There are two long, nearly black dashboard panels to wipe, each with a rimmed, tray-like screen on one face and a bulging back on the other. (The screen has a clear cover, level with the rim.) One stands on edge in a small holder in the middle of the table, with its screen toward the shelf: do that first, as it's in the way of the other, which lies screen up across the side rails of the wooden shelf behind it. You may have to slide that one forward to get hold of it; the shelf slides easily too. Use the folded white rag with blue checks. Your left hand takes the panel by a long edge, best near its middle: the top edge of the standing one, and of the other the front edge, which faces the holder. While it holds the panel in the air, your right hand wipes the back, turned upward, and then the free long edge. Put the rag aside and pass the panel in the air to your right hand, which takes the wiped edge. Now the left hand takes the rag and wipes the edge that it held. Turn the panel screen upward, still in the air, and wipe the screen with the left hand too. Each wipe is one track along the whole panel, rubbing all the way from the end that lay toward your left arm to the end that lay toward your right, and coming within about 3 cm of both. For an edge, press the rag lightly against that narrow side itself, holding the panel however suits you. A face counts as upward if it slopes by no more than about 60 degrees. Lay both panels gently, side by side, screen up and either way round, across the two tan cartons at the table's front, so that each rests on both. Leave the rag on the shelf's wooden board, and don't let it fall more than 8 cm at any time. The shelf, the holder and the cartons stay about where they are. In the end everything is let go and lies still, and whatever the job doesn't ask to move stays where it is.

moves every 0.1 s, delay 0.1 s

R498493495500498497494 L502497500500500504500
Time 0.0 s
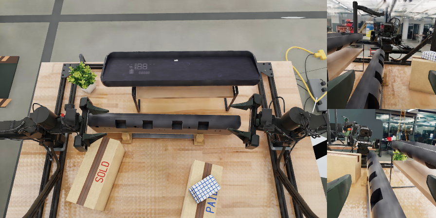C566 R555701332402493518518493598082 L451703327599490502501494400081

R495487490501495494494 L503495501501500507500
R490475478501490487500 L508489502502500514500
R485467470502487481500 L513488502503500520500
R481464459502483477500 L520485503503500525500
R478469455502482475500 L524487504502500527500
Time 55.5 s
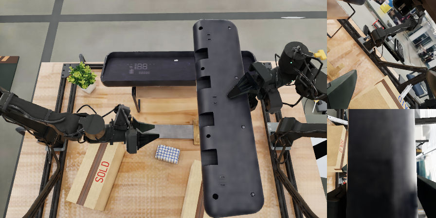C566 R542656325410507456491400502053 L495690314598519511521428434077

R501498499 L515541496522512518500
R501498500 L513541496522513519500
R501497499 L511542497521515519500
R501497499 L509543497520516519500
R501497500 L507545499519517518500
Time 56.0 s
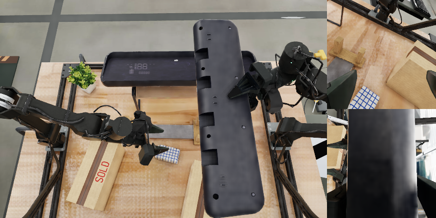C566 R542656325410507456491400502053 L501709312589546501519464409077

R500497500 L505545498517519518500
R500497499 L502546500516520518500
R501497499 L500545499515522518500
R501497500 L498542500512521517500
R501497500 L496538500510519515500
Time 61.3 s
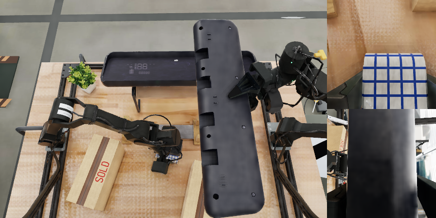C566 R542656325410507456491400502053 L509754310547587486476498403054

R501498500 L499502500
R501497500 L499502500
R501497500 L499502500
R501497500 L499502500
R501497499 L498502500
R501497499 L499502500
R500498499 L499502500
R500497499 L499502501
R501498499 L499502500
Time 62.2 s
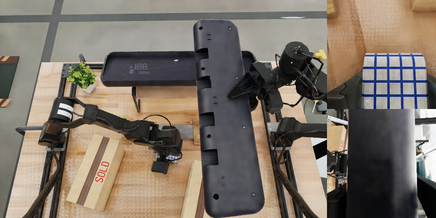C566 R542656325410507456491400502053 L509754310547587486476498403054

R501497500 L499502500
R501497500 L499502500
R501497499
R500498499 L498502500
R500498500
R501497500 L499502501
R501497500 L499502500
R500498499 L498502499
R500498499 L499502500
R501497499 L496493501
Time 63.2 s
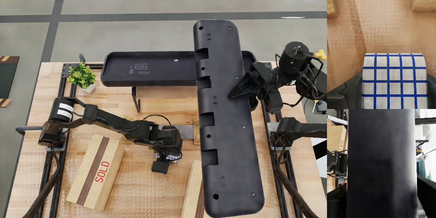C566 R542656325410507456491400502053 L509754310547587486476498403054

R501497500 L493486501
R501497500 L492467501
R500498500 L492452502
R500497499 L495438502
R500497500 L498432500
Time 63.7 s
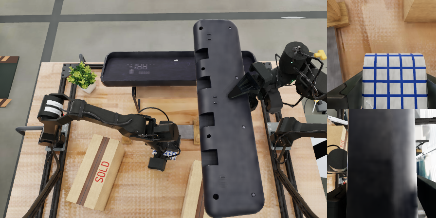C566 R542656325410507456491400502053 L506740311546588487477498403054

R494498500501500500490 L497437492501498500490
R488499499501500498490 L495445484502496500490
R478500499501500495490 L489459467503493499490
R470501500500500493490 L484469455504490497490
R465501501500500492490 L477478446505487495490
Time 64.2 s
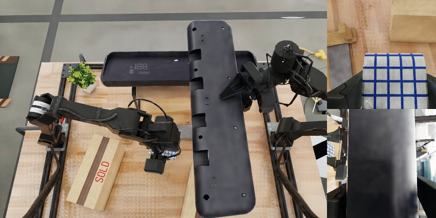C566 R536657325411513456485401501053 L503712302548587493483501401054

R464501500501500492490 L473479443504486493490
R463501501501500491490 L469477444502486489490
R463501500501500491490 L466475446501487487490
R463500500500500491490 L463472450498489484490
R463501501500500491490 L461470453496490482490
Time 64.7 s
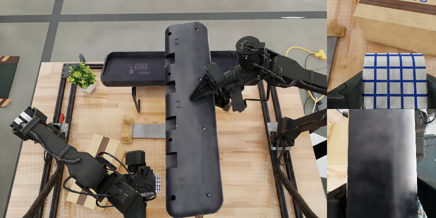C566 R517660325415529457468405500053 L489701273562578510506508401054

R463500501500500491490 L460469458494491481490
R464501500501500491490 L459468461492492481490
R470499500501500493490 L470470470492495484490
R477498499500500495490 L481473477493497487490
R486498500 L499480489496498493490
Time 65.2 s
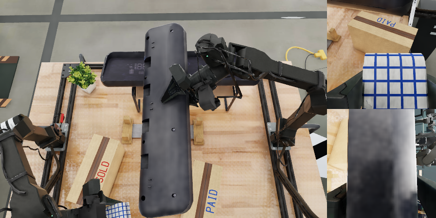C566 R499663325421543457452412500053 L471685253582557512519493402054

R494496500 L509486495499499497490
R499496499 L512492499
R500495500 L509495499
R501495499 L505498500
R501496499 L502500501
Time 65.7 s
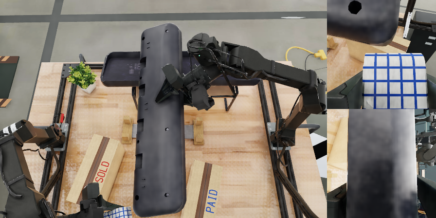C566 R496663326421545457451413500053 L474680250584553512520490402054

R500497499
R500496500
R501495500
R501495500
R501496499
R501495499
R501496499
R501495500
R501495499
R501495499
R501496499
R501495500
R501495500 L508502502
R500495499 L516505504500501499490
R501495499 L514503504
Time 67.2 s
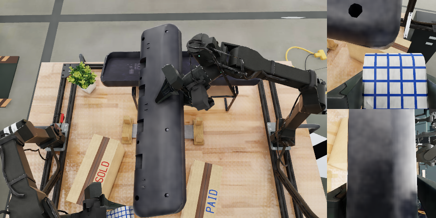C566 R496664326422545457450413500053 L476680251584553512520491402054

R501494500 L509499501
R501496500 L504497499
R500496499 L501498500
R501496500
R501495499
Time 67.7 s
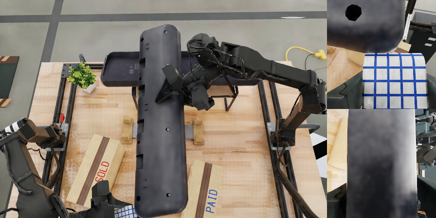C566 R496663325422545457451413500053 L480680252584552511519490402054

R501496500
R501495499
R500495500
R501496499
R501496500 L500499501
R501496499 L500498501499499500490
R501496500 L499499506
R501495499 L499499511500501500490
R501496500 L499500515501503500490
R500496500 L499501516502504500490
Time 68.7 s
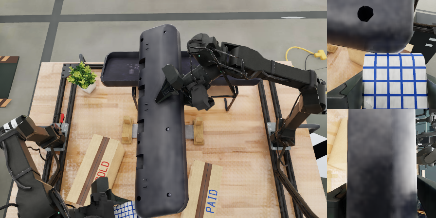C566 R496663326422545457451413500053 L479680254584553510518490402054

R500496500 L500501517502503500490
R501495499 L500500517502503500490
R501495500 L500500517502503500490
R500496500 L500500517502503500490
R500496499 L500500517502503500490
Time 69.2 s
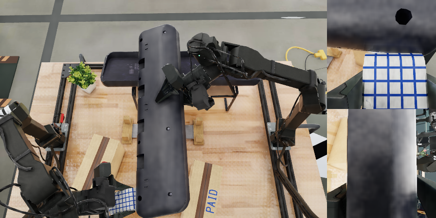C566 R496663326421545457451413500053 L479680263585552507513493401054

R501496499 L500501516501503500490
R501496499 L500500516
R501496499 L500501517
R501496499 L500499517499499500490
R500496500 L500500517
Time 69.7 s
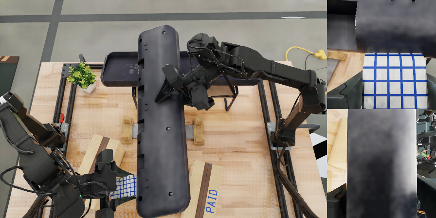C566 R496663326421545457451413500053 L479679272585552505510494401054

R501496500 L500501517
R501495499 L500501517
R501496499 L500500517500499500490
R501496499 L499500517
R501495499 L499499517
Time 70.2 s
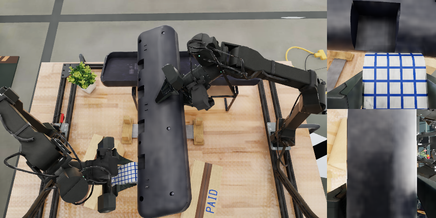C566 R496663326421545457450413500053 L479679280585552506511493401054

R500496499 L500500517499499500490
R501495499 L500501517
R501495500 L499501517
R500497500 L499500517
R500497499 L499501517499499500490
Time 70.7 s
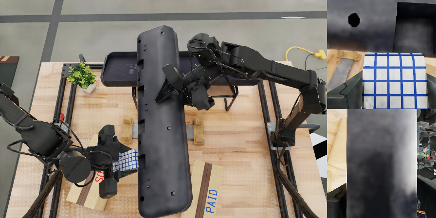C566 R496663326421545457451413500053 L479679289585552507513492401054

R501496499 L500501517
R500496500 L500501517
R500496500 L500500517
R501496499 L499500517
R501496499 L499500518500499500490
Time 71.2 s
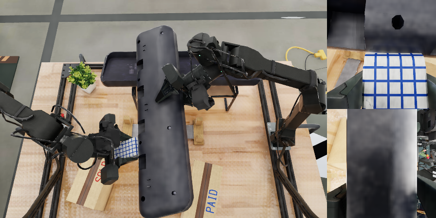C566 R496663326421544457451413500053 L479680297585553507514491401054

R500497499 L499500518
R501496499 L499500517
R501496499 L500499517
R500496499 L500500517
R500497500 L500499518
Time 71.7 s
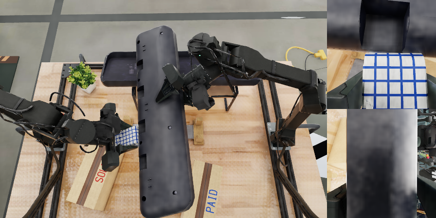C566 R497663326421544457451413500053 L479680307584553507514491401054

R501496499 L500499518
R500497499 L499499518
R500497499 L499500517
R501496499 L500499516
R500498499 L500499515
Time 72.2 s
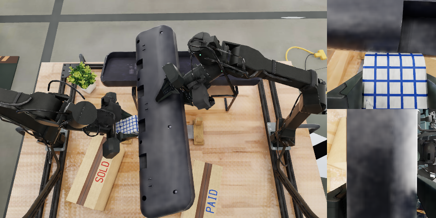C566 R497663326421544458451413500053 L478680315584553507514491401054

R500498499 L500498514
R500498498 L500498512
R500497498 L500498511
R500497498 L500498508
R500498498 L500498507
